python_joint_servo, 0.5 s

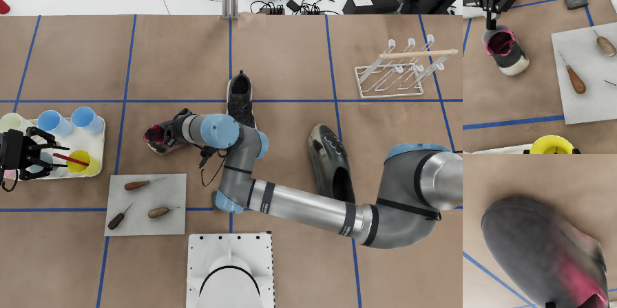R joints 21 -35 69 -43 91 -162, 455 192 108, 33 57 -75, -88 48 -2, 0. L joints -51 -73 -108 -159 -132 24, 343 473 165, 11 -49 -87, -98 7 -16, 46. Camera 150 0 859, 27 -1 -96, -1 -100 1
right.servo_j([0.361, -0.616, 1.208, -0.744, 1.582, -2.833])
right.gripper.move(0.000)
left.servo_j([-0.893, -1.271, -1.883, -2.783, -2.304, 0.427])
left.gripper.move(0.046)

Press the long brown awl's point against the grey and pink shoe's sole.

right.servo_j([0.359, -0.620, 1.208, -0.748, 1.584, -2.833])
left.servo_j([-0.399, -1.379, -1.797, -2.923, -1.797, -0.106])
